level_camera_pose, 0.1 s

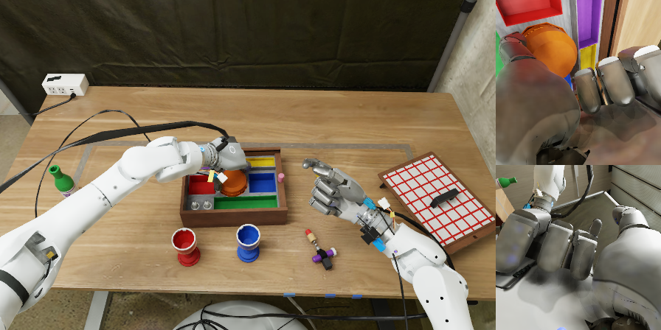R 126 586 425, -78 -61 -10, 50 -53 -68, 19, tips -61 -150 226, -58 -177 226, -31 -147 129, -10 -149 125, 9 -156 118. L -55 832 569, -22 94 26, 71 -2 70, 74, tips -60 124 220, -63 215 219, -20 149 122, 1 151 118, 20 157 110. Camera 889, 0 80 59, 100 0 0
R531646356422439490550447432019t500500500i500500500m500500500r500500500l500500500 L486708392478594526571498570074t500500500i500500500m500500500r500500500l500500500

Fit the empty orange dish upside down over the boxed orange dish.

R532646356422439490550447432022t500499500i500501500 L486708392478594526571498570035t500499500i500499500
